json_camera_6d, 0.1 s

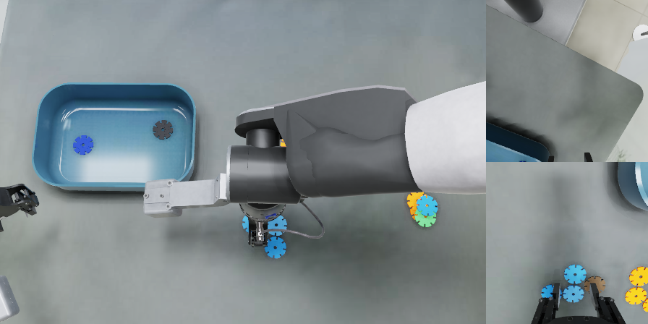R 23 84 838, 3 28 96, 6 -96 28, 39. L -303 71 759, 3 27 96, -91 41 -9, 40. Camera 864, -3 -27 -96
{"right": {"position": [0.023, 0.084, 0.838], "rotation": [-0.998, -0.051, 0.046, 0.061, -0.959, 0.277], "gripper": 0.039}, "left": {"position": [-0.303, 0.071, 0.759], "rotation": [0.422, 0.870, -0.256, -0.906, 0.414, -0.087], "gripper": 0.040}}

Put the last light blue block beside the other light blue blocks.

{"right": {"position": [0.073, 0.074, 0.827], "rotation": [-0.981, -0.184, 0.064, 0.194, -0.938, 0.288], "gripper": 0.041}, "left": {"position": [-0.303, 0.071, 0.759], "rotation": [0.422, 0.870, -0.255, -0.906, 0.414, -0.086], "gripper": 0.041}}
